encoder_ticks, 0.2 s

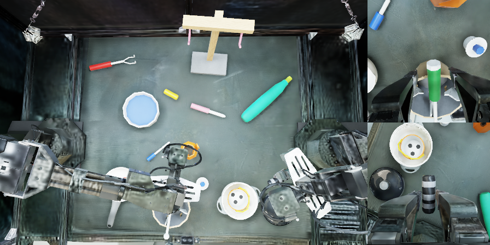R joints 17 -34 34 3 71 -8, -82 -240 214, -13 28 -95, 90 43 0, 19. L joints -15 20 -4 1 74 -97, -115 43 102, 2 0 -100, -15 -99 0, 44. Camera -3 -5 843, 11 3 -99, 1 -100 -3
2246,1656,2441,2078,2855,1960,19,1879,2277,2006,2064,2890,940,44

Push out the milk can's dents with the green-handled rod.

2246,1656,2441,2078,2855,1960,0,1881,2280,2008,2063,2884,942,44
